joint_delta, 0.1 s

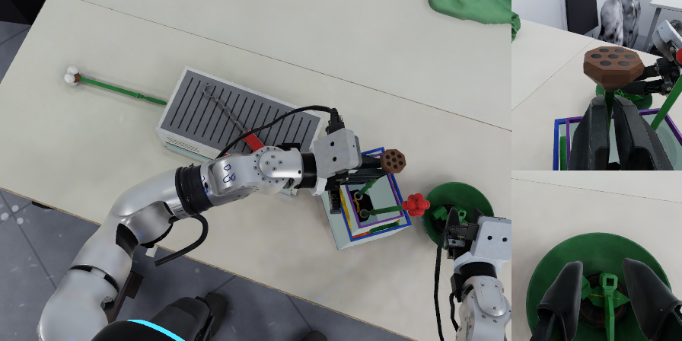R joints -51 -70 63 29 82 -4 17, 403 -268 69, 85 28 -44, 32 -95 1, 31. L joints -70 24 -43 16 -53 27 -9, 375 -109 173, 49 -85 -19, -86 -51 6, 6. Camera 135 -28 827, 24 11 -96, 44 -90 0

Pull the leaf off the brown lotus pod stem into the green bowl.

R494479491478516516494501 L500500500500500500500494
